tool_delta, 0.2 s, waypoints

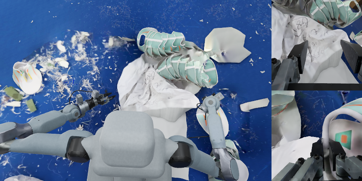R 543 1248 354, 30 91 30, 56 8 -82, 9. L -152 1135 372, 79 35 50, 60 -57 -56, 52. Camera 1517, 1 94 33, 100 -1 0

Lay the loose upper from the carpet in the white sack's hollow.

R451472466510498474491 L500500500500500500501
